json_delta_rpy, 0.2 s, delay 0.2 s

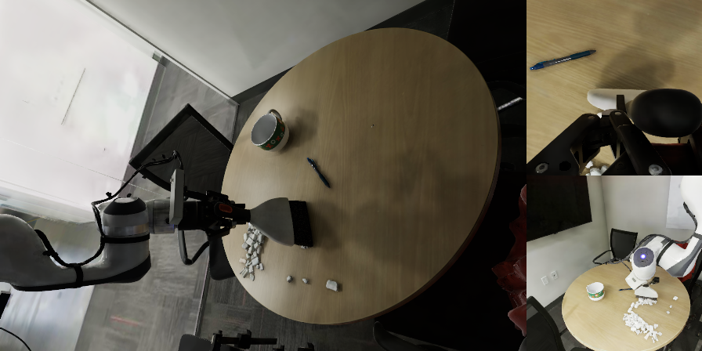R 517 17 195, 20 -59 -78, -95 -32 -1, 39. Camera 282 -629 757, 38 67 -64, 12 -72 -68

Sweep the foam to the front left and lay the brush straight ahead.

{"arm": {"position": {"x": -6.2, "y": 38.9, "z": -1.0}, "rotation": {"roll": 0.9, "pitch": 0.3, "yaw": -1.6}, "grip": 0.00}}
